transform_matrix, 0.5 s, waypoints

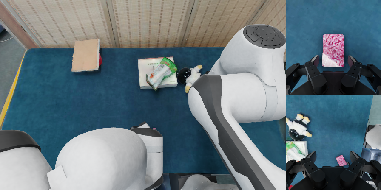R 321 -245 299, -2 -1 -100, -100 -1 2, 85. L 237 -29 30, 15 -31 -94, -90 -44 0, 73. Camera 131 -23 871, 37 -1 -93, -6 -100 -2
right matrix: 0.005 -1.000 -0.023 0.321 -1.000 -0.005 -0.005 -0.245 0.005 0.023 -1.000 0.299; gripper: 0.085
left matrix: 0.417 -0.896 0.155 0.237 -0.842 -0.444 -0.306 -0.029 0.342 -0.003 -0.940 0.030; gripper: 0.073

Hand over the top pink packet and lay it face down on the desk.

left matrix: 0.417 -0.895 0.157 0.238 -0.841 -0.446 -0.306 -0.030 0.344 -0.004 -0.939 0.007
